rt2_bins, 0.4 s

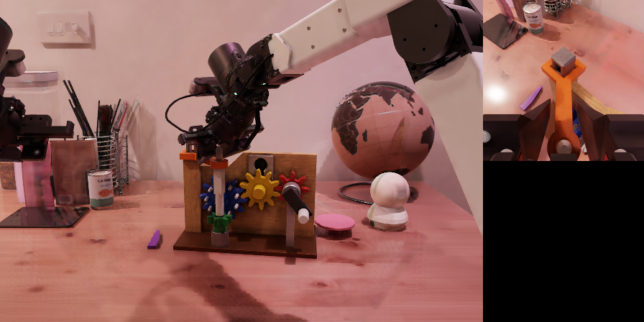R 444 57 166, 56 43 -71, 61 -79 0, 31. L 241 282 215, 82 1 -58, -1 100 0, 29. Camera -338 -16 350, 97 1 -23, 2 -100 0

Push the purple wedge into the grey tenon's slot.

0 127 127 128 128 128 128 163 128 128 128 128 128 128 169
